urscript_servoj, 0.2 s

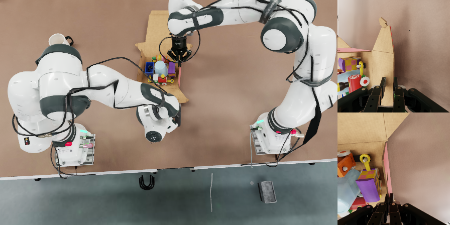R joints 28 34 20 -99 8 111 56, 349 -65 108, -45 -3 -89, -19 -97 13, 4. L joints -83 28 -3 -132 90 135 -70, 173 15 24, 71 -19 -68, -68 5 -73, 20. Camera -255 16 1139, 31 0 -95, -6 -100 -1
servoj([0.4903, 0.5929, 0.3446, -1.7250, 0.1449, 1.9433, 0.9763]) # right
rq_move(244) # right
servoj([-1.4488, 0.4892, -0.0571, -2.2965, 1.5741, 2.3603, -1.2212]) # left
rq_move(199) # left

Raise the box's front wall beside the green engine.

servoj([0.4739, 0.5761, 0.3548, -1.7779, 0.1644, 2.0024, 0.9366]) # right
rq_move(255) # right
servoj([-1.3849, 0.4265, -0.0607, -2.3223, 1.4705, 2.4592, -1.0684]) # left
rq_move(202) # left
